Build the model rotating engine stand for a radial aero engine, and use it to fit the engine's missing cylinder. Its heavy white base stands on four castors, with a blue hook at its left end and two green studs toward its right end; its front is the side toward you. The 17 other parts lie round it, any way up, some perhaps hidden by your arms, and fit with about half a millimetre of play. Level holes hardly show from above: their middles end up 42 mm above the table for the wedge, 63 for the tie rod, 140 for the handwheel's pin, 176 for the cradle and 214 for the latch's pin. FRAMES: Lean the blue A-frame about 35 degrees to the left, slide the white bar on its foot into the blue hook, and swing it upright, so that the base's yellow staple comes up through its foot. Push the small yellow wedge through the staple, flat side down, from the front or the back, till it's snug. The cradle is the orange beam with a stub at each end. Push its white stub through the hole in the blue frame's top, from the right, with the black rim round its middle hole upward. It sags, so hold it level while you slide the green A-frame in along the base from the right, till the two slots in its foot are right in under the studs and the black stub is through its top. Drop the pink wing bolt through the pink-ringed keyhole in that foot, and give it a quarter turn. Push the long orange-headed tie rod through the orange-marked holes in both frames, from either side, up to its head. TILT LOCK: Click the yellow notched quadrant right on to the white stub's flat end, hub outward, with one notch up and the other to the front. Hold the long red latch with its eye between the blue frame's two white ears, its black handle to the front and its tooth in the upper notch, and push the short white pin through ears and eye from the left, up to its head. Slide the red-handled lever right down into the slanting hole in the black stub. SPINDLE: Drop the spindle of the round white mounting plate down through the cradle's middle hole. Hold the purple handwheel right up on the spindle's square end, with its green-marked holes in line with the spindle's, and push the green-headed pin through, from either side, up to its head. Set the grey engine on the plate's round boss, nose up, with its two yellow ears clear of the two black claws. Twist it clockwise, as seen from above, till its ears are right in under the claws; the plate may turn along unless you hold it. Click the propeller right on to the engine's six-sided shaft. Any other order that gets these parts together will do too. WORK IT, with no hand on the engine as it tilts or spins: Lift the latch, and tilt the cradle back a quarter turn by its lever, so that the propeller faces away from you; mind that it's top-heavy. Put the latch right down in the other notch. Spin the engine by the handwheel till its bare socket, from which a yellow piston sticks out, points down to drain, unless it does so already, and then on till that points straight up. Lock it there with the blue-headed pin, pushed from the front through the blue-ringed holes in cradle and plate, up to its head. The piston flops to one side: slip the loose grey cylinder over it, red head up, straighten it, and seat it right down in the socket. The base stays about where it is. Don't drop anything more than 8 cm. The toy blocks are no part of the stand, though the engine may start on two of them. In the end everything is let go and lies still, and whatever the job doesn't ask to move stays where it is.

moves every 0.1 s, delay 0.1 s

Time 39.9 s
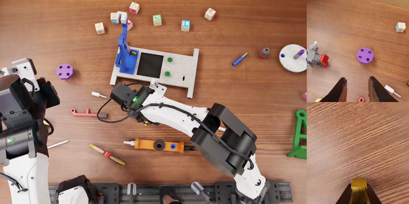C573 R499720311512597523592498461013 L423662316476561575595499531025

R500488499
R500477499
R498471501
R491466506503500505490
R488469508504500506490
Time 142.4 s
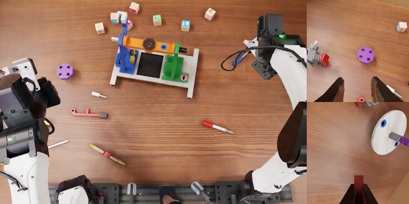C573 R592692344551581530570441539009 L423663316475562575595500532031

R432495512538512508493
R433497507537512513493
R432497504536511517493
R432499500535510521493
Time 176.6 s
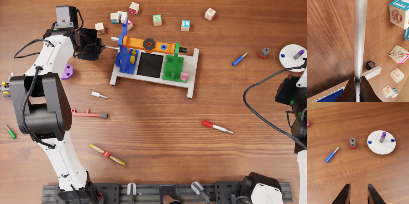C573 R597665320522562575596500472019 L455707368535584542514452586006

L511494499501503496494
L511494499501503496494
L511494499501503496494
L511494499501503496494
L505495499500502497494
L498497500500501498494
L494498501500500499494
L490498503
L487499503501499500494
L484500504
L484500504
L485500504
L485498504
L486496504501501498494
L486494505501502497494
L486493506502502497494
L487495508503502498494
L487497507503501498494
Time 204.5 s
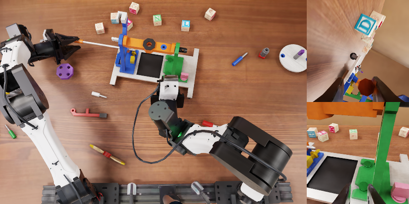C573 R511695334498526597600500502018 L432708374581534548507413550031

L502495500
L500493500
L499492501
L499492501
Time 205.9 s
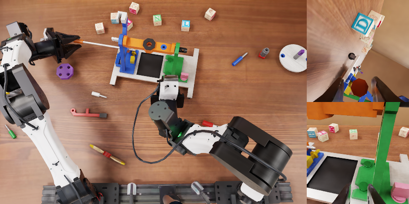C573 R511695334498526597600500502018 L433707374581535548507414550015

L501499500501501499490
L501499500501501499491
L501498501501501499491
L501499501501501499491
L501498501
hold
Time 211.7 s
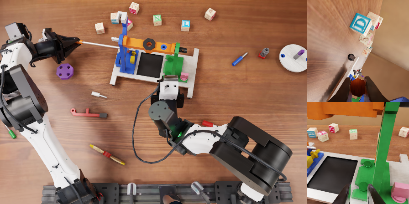C573 R511695334498526597600500502018 L433706373578537551509413549014

L519503499499504498490
L519502499499504498490
L518502499499504498490
L518502499499504498490
L518502499500504498490
L518502499500504498490
L515502500500504498490
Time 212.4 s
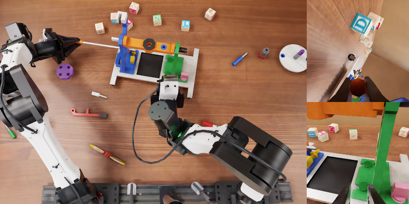C573 R511695334498526597600500502018 L433706373578537551508414550014

L511501500500503498490
L508500501500503499490
L506500502500503499490
L504500503501503499490
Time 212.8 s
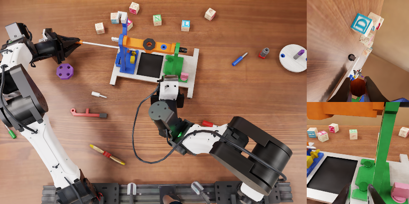C573 R511695334498526597600500502018 L433706373577538551509414551014

L501501503503503499490
L499502503503502498490
L497503504503502498490
L495503504502501498490
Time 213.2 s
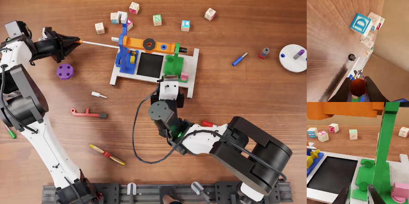C573 R511695334498526597600500502018 L433705373577539550510415551014

L493503504503501498490
L494503503503501498490
L494503503503501498490
L494503503503501498490
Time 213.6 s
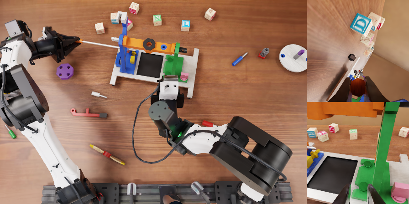C573 R511695334498526597600500502018 L433705373577540550511415551014

L494503503503501498490
L494503503503500498490
L494503501502500498490
L494503500
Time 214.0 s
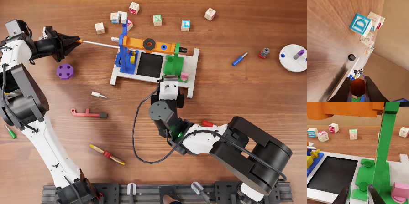C573 R511695334498526597600500502018 L433705374578538549511414550014

L494502500
L496502500
L496501499
L496501499
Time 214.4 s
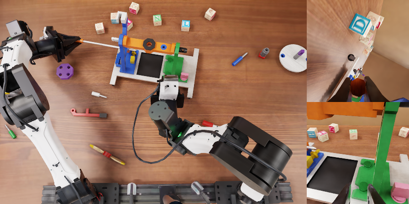C573 R511695334498526597600500502018 L433706374579537549510414549014

L496501499
L497501499
L497501499
L497501499
L499501500
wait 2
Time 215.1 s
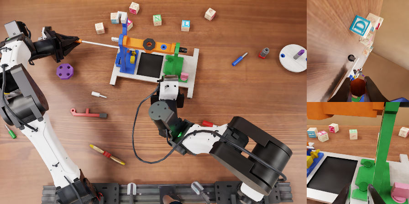C573 R511695334498526597600500502018 L432706374579537550509413549014

hold
L505500500500501499490
L509500499500502498490
L512501498
L514501498
L515501497
L517501496498501500490
L519499496
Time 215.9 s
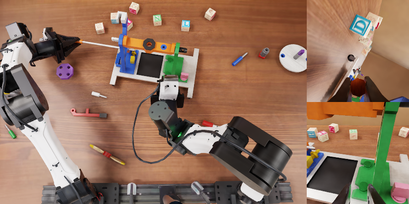C573 R511695334498526597600500502018 L432707374579534551507413548014

L520498496498501502490
L519497497497501502490
L519497497497501502490
L519497498497502502490
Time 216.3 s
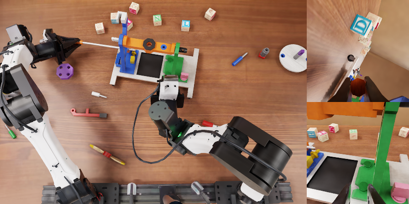C573 R511695334498526597600500502018 L432707373579533552506412547014

L519497498497502502490
L519497498497502502490
L519498498497502502490
L518499499498503501490
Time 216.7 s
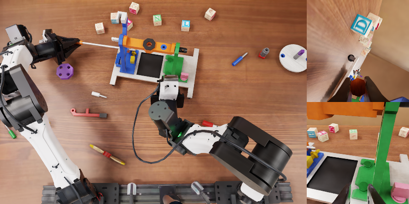C573 R511695334498526597600500502018 L432707373578535552507413549014

L518499500499503501490
L518499500499503501490
L518499500499503500490
L518499500499504500490
L518499500499504500490
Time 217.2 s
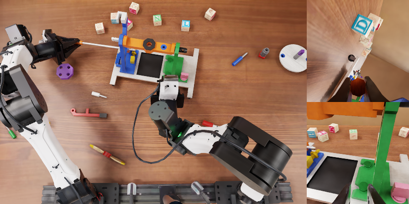C573 R511695334498526597600500502018 L432707373577536552507414550014

L518499501500504501490
L518499502501504501490
L518499501501504501490
L515498501500504500490
L511497501500503500490
L509497502501503500490
L507497503502503500490
L505496503502503500490
L503497504503503500490
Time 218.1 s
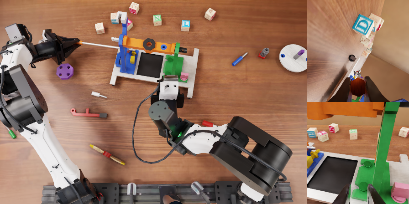C573 R511695334498526597600500502018 L432706373577538552508415551014

L500498504503503499490
L498498504504503499490
L496499504504502498490
L493499503504502498490
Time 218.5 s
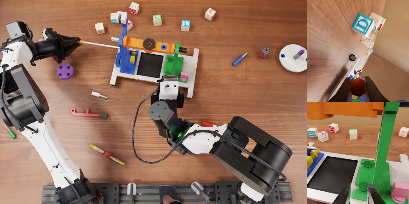C573 R511695334498526597600500502018 L433706373577539550509415552014

L493499503504501498490
L493499503505501498490
L493499502505501498490
L493499501504501498490
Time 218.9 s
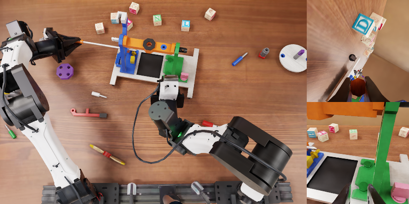C573 R511695334498526597600500502018 L433706374578539549509415552014

L493499501504501498490
L493499502505501498490
L494499501504500498490
L495499500
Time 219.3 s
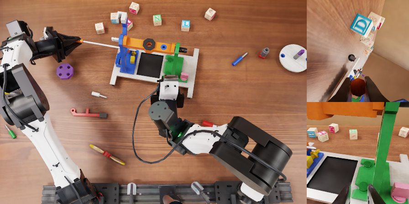C573 R511695334498526597600500502018 L433706374579537549509414550014

L496499499
L496499499
L496498499
L496499499
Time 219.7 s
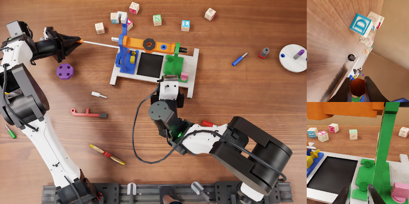C573 R511695334498526597600500502018 L433706374579536549509413549014

L497499499
L497499499
L497499499
L497500499
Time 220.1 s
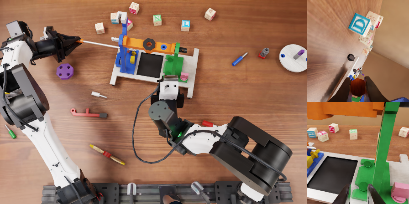C573 R511695334498526597600500502018 L433706374579536550509413548014

L497500499
L497500499
L497500499
L498500499
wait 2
L507499501
L511499502
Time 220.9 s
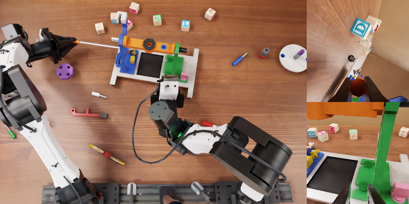C573 R511695334498526597600500502018 L429706373578535552507413548014

L509499502
L508499502
L510499502499503501490
L512498502499504501490
L511499502500503501490
L513500502502503501490
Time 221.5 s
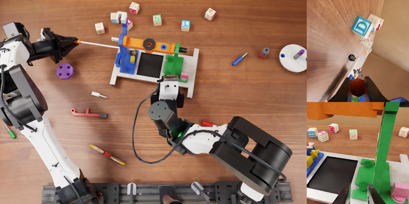C573 R511695334498526597600500502018 L431706374578537550509414551014

L513501500
L511501499
L511500498
L510499498
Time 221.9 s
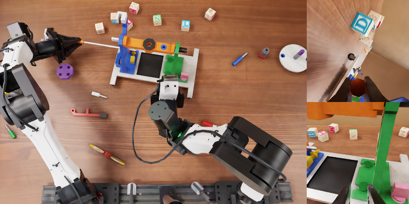C573 R511695334498526597600500502018 L433707374580535550507413549014

L510498499500500503490
L510498499499501503490
L510498499499501503490
L510497500499501504490
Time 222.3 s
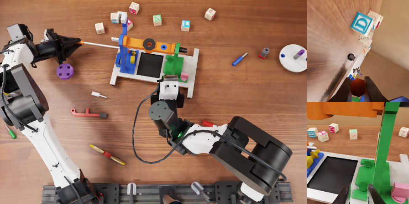C573 R511695334498526597600500502018 L433707373579534550506413549014

L510498500499501504490
L510498500500502503490
L509499501500502503490
L507499501
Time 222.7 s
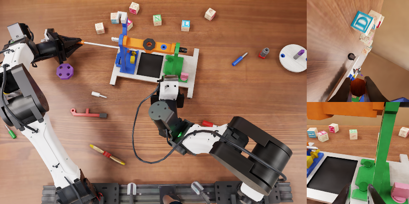C573 R511695334498526597600500502018 L435707373579536549508414550014

hold
hold
L498500500
L497500500
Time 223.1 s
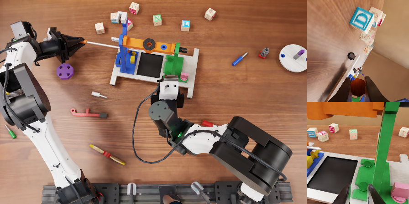C573 R511695334498526597600500502018 L437706374579537549509414550014

L497500500
L496500500
L496500500
L496500500
L496501500
L497501500
L499500500501500500490
L502499499
L506500498
L509501497
L517503495
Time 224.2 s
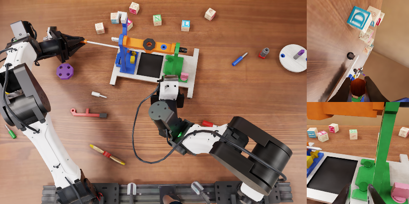C573 R511695334498526597600500502018 L437705373578537550511413547014

L523505494497500497490
L524506495495501497490
L528507495494502496490
L531506495494503496490
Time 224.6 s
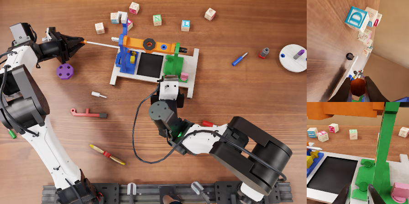C573 R511695334498526597600500502018 L437705373576537553511412546014

L534506495494503496490
L537506495494504496490
L538506495494505495490
L541506495494506495490
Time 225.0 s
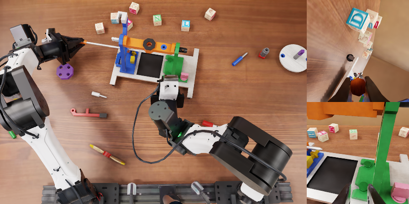C573 R511695334498526597600500502018 L437705372574538555510412546014

L544506494495506495490
L545506494495506495490
L545506493494507494490
L545506493494508494490
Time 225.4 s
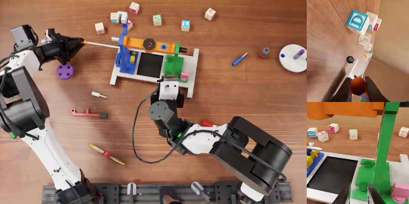C573 R511695334498526597600500502018 L437705372572539557511412546014

L545506494494509493490
L545506494495509493490
L545505494495509493490
L545505493495510493490
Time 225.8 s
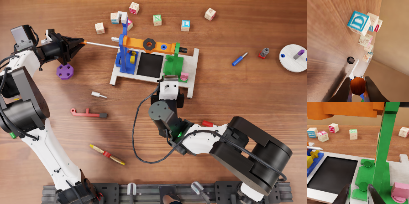C573 R511695334498526597600500502018 L437705372572540557511412547014

L545505493495510493490
L544504494496510493490
L544504494496510493490
L544504494496510493490
L544504494496510493490
L545504494496510493490
L545504494496510493490
L500500500500500500490
hold
L504500500
L504500500
L503500500500502499490
L502499500499504497490
L502499501500505497490
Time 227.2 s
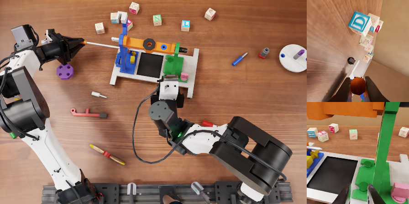C573 R511695334498526597600500502018 L437705372571542557511414550014

L502500502502506495490
L501502501502507493490
L501502501502507493490
L501502500503507493490
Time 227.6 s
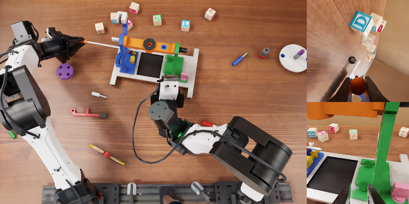C573 R511695334498526597600500502018 L437705373573544553513415552014

L501502500504507492490
L500502500504506492490
L500502499504505493490
L500502498504504493490
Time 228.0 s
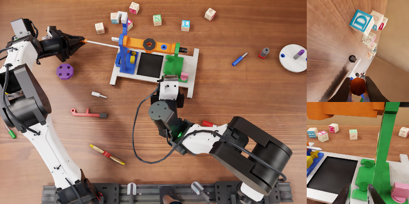C573 R511695334498526597600500502018 L437705374575543550514416552014

L500502498504503493490
L500502498504503493490
L500501497503503494490
L501501497502502495490
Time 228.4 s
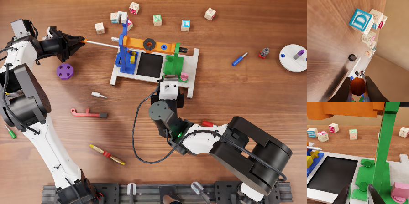C573 R511695334498526597600500502018 L437706374577540550513414549014

L500500498501501496490
L500501498
L501501498
hold
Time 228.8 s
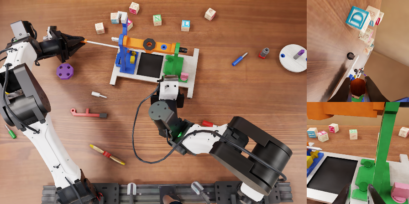C573 R511695334498526597600500502018 L437705374579536550512412546014

L500502499497499499490
L500502499497499499490
L500501499497499499490
L500501499497499499490
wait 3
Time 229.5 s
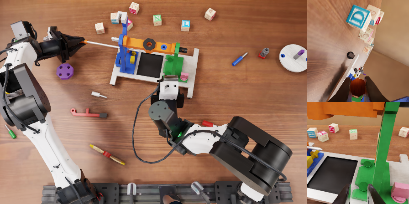C573 R511695334498526597600500502018 L437706373579536549511413547014

hold
hold
L503501501
L506501501
